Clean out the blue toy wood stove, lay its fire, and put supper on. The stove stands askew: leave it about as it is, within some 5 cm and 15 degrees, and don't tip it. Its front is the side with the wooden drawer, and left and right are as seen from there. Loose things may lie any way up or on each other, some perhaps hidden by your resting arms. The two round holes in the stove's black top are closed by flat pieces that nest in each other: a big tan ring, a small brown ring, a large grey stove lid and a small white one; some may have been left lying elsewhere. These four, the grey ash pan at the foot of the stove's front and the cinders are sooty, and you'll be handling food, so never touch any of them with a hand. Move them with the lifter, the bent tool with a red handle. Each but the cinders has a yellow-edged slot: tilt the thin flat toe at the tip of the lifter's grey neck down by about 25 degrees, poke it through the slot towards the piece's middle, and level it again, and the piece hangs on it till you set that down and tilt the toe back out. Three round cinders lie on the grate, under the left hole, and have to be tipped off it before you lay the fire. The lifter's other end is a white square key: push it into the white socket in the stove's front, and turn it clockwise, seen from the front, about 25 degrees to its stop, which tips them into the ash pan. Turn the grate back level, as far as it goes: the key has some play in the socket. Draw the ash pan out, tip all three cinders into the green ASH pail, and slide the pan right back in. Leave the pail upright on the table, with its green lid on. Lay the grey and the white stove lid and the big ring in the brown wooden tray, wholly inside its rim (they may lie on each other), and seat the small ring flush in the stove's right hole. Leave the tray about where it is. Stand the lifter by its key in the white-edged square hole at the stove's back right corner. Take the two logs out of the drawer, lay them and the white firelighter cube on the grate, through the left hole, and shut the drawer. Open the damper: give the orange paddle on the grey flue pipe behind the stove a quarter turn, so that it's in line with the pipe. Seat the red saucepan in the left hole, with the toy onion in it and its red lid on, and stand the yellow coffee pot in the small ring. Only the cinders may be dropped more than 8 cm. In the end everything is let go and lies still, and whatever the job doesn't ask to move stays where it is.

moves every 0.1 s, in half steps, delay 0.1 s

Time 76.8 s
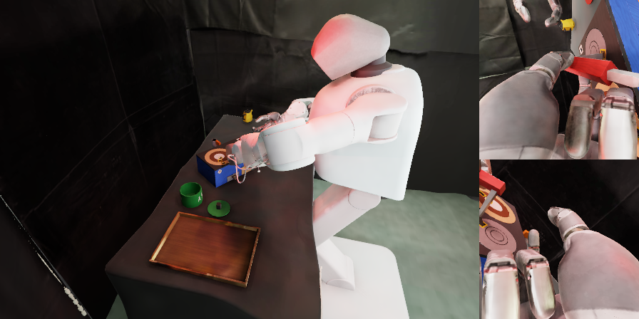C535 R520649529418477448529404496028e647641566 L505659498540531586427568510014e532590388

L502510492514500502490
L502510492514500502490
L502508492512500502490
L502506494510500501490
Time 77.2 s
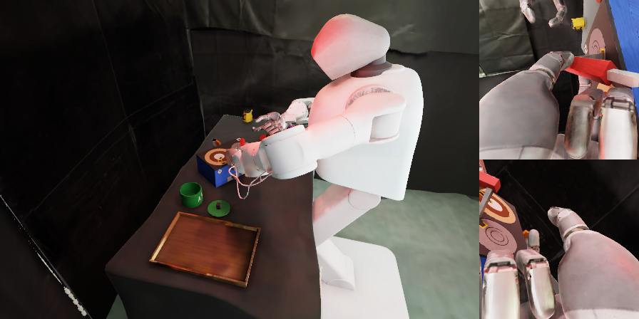C535 R520649529418477448529404496028e647641566 L506660496540522589426565517014e533594387

L499498496508500500490
L501492496506500500490
L501486496
L501484498
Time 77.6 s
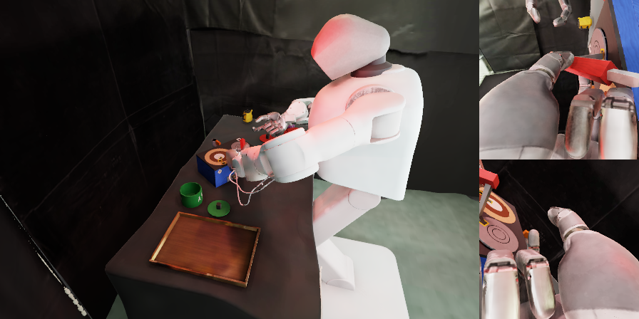C535 R520649529418477448529404496028e647641566 L506659496540517590426564521014e534595386

L498482499
L500482500
L500482500
L498482501
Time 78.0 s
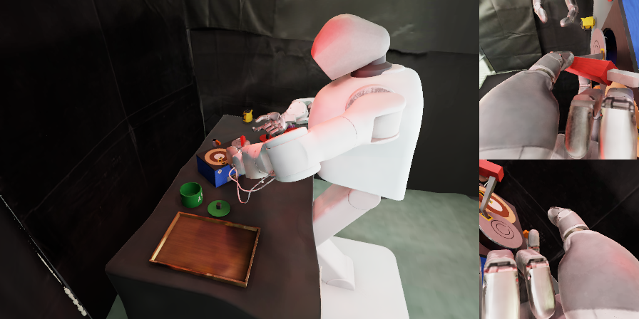C535 R520649529418477448529404496029e647641566 L506656495540517590426564521014e534593384

L498490501
hold
hold
hold
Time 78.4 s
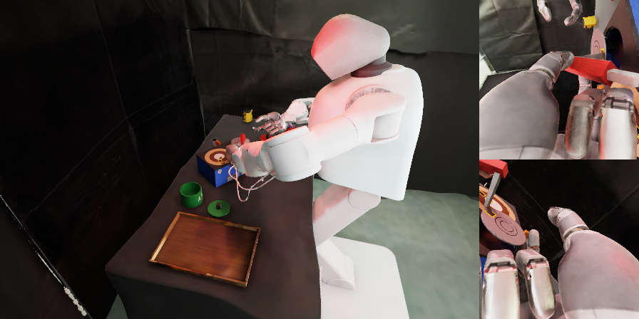C535 R520649529418477448529404496029e647641566 L506654496540517590426564521014e535592383

L477498478500492500490e508498486
L420490421500472500490e529496452
L363480352498450499490e556492421
L344474293498438499490e577488404
L362470266499436502490e588488410
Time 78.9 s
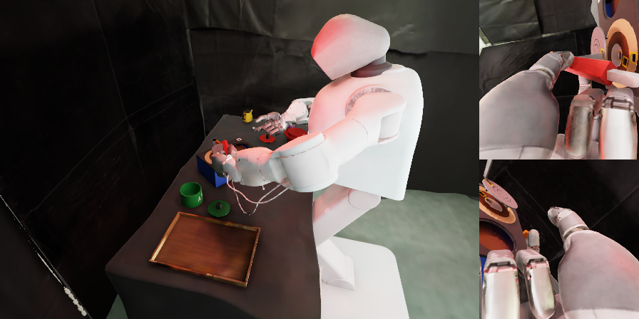C535 R520649529418477448529404496029e647641566 L484651472515518597423564500014e543591372

L403470284499446502490e582488429
L447480358500466500490e555492458
L483492447502488501490e521496486
L499500491
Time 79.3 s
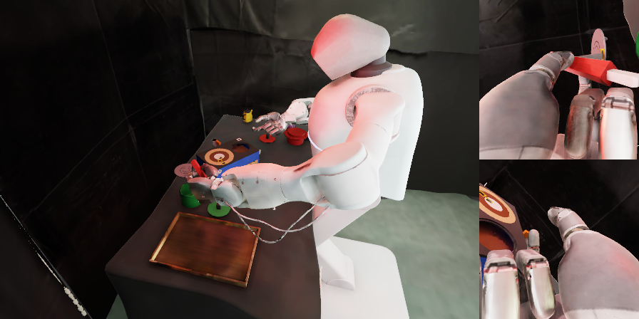C535 R520649529418477448529404496029e647641566 L467646436482518597427564475014e557589359

hold
hold
hold
L504514487501496498490e502500499
L515554450503488497490e510504495
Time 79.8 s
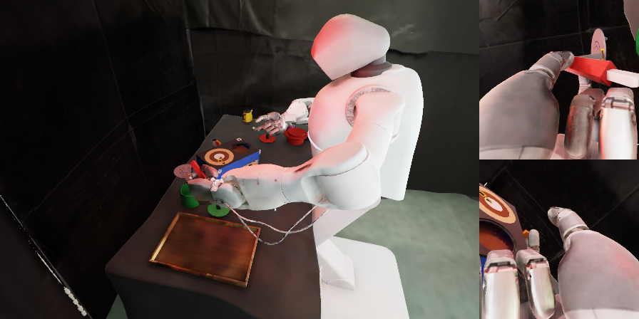C535 R520649529418477448529404496029e647641566 L467646435482517597427564475014e558589359

L531592405503480497490e516508490
L550614371501474498490e522510488
L562606360498472499490e522508488
L563586377494476500490e520504489
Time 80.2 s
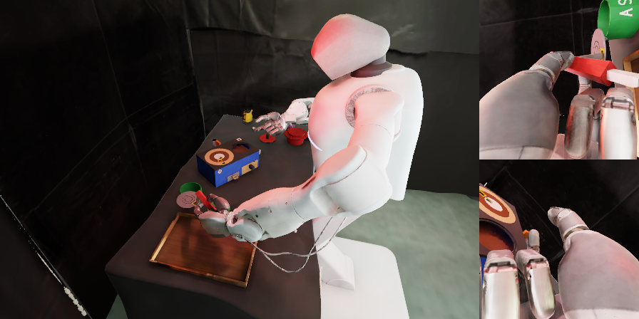C535 R520649529418477448529404496029e647641566 L475666412466516593433565465014e561591357

L543548421495484503490e512504493
L519518470e505500497
L504502495
hold
